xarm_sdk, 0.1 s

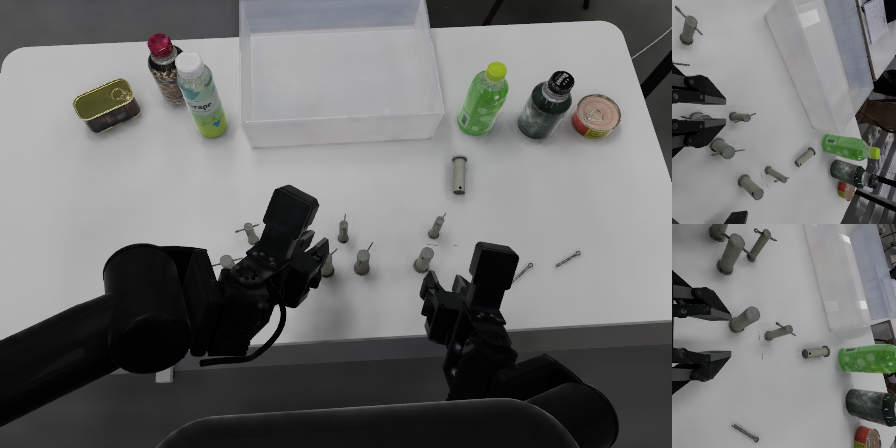R 365 -151 64, 70 2 -71, -11 -98 -14, 34. L 405 43 121, 61 -36 -71, -50 -87 1, 16. Camera 143 11 846, 38 0 -93, 1 -100 0
right.set_servo_cartesian([364.7, -151.2, 64.4, -168.6, -43.2, -14.4])
right.set_gripper_position(271)
left.set_servo_cartesian([404.6, 43.5, 121.1, 179.0, -45.1, -29.4])
left.set_gripper_position(126)

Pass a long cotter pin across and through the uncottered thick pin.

right.set_servo_cartesian([378.0, -190.5, 66.5, -166.6, -32.4, -23.1])
right.set_gripper_position(275)
left.set_servo_cartesian([404.6, 43.4, 121.1, 179.1, -45.1, -29.4])
left.set_gripper_position(137)
